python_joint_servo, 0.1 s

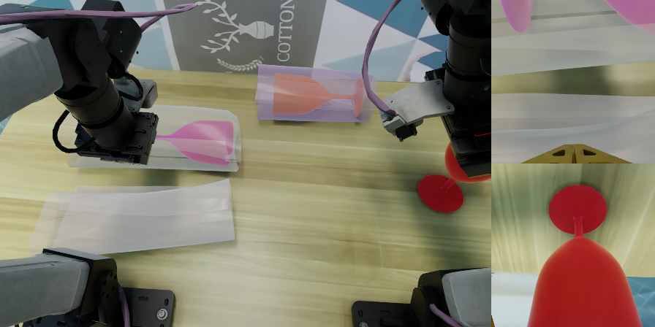R joints 7 80 71 -82 20 -87, 224 -261 174, 2 -34 -94, 100 7 0, 94. L joints -9 68 52 -65 -1 -6, 204 201 118, 14 0 -99, -5 -100 -1, 0. Camera -82 1 551, 54 6 -84, 6 -100 -3
right.servo_j([0.115, 1.388, 1.233, -1.434, 0.346, -1.520])
right.gripper.move(0.094)
left.servo_j([-0.155, 1.193, 0.899, -1.140, -0.023, -0.108])
left.gripper.move(0.000)

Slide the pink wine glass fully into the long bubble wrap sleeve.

right.servo_j([0.115, 1.388, 1.232, -1.434, 0.346, -1.520])
left.servo_j([-0.152, 1.188, 0.898, -1.141, -0.013, -0.105])
